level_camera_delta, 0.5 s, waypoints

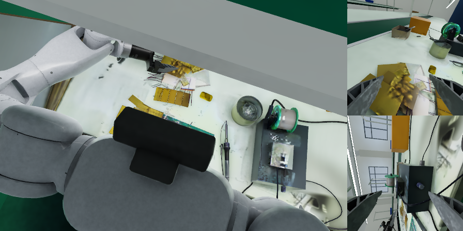R 331 735 -77, 21 25 95, -2 97 -25, 82. L 0 760 405, 90 45 -1, 8 -19 -98, 83. Camera 834, 0 96 26, 100 0 0

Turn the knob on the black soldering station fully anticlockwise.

R500500500500500500500 L586503416523555525500
